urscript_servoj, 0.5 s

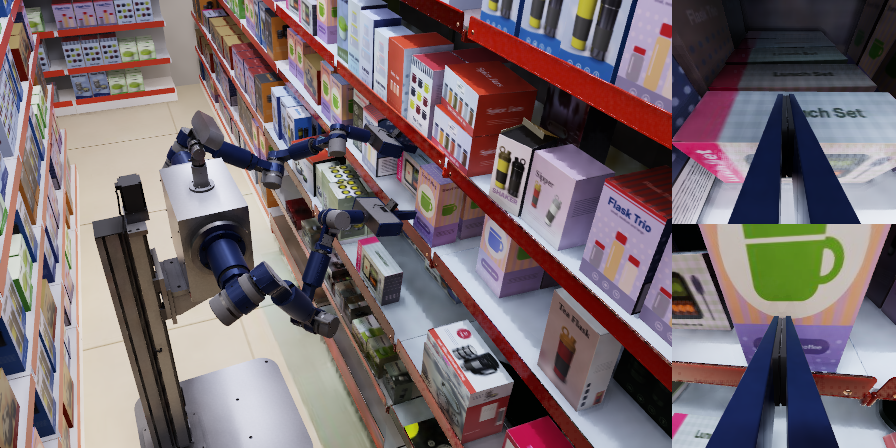R joints -61 106 57 -104 -32 69 27, 672 -66 427, 96 7 -26, 6 -100 -3, 0. L joints -148 -94 135 -76 7 71 -46, 818 199 501, 91 -3 -40, -4 -100 0, 0. Torso joints 554. Base. Camera -142 -1387 1442, 32 76 -56, 92 -39 0
servoj([-1.0567, 1.8509, 1.0019, -1.8120, -0.5508, 1.2084, 0.4737]) # right
rq_move(255) # right
servoj([-2.5861, -1.6356, 2.3520, -1.3201, 0.1263, 1.2447, -0.7947]) # left
rq_move(255) # left
set_torso([0.554])
set_base([0.000, 0.000, 0.0000])

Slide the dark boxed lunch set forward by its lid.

servoj([-2.6378, -1.7004, 2.2775, -1.1433, 0.1266, 1.1623, -0.7389]) # left
